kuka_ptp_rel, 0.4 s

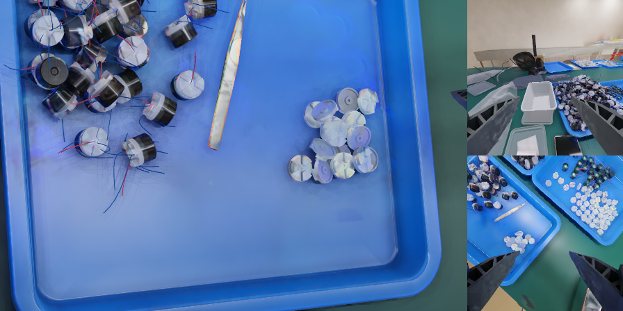R joints -49 4 20 -129 64 52 4, 281 -286 128, 21 10 -97, 69 -72 7, 82. L joints 137 -66 -92 -135 -19 11 9, 360 208 197, 96 -10 -26, -11 -99 -2, 83. Camera 157 207 726, 8 -43 -90, -3 -90 43

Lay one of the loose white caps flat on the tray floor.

R: PTP_REL {A1 0.94, A2 -6.97, A3 -5.87, A4 1.26, A5 -20.02, A6 6.97, A7 13.66}
